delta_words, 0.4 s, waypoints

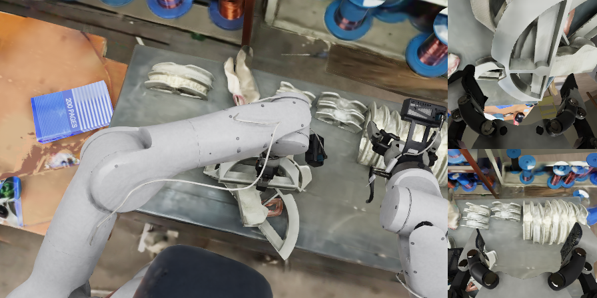R 364 828 243, 20 60 77, 97 0 -26, 121. L 91 972 202, -10 99 -9, -9 -10 -99, 116. Camera 1213, 0 97 24, 100 0 0

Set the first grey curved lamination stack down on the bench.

L left 4 down 29 near 3 tipaway 0 close 5
